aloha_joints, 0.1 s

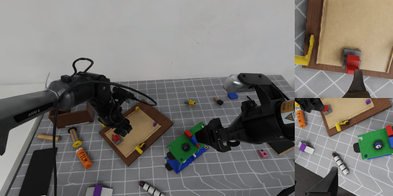R joints 39 59 -57 10 59 19, 186 -106 281, 31 46 -83, 35 -87 -34, 100. L joints -25 100 -64 -5 55 14, 297 149 115, 3 -11 -99, -62 -78 7, 44. Camera 11 38 597, 66 2 -75, 0 -100 -3
[-0.430, 1.753, -1.125, -0.096, 0.968, 0.242, 0.44, 0.681, 1.033, -1.002, 0.168, 1.036, 0.340, 1.00]

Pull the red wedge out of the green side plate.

[-0.416, 1.797, -1.093, -0.041, 0.926, 0.300, 0.44, 0.681, 1.033, -1.002, 0.168, 1.036, 0.340, 1.00]
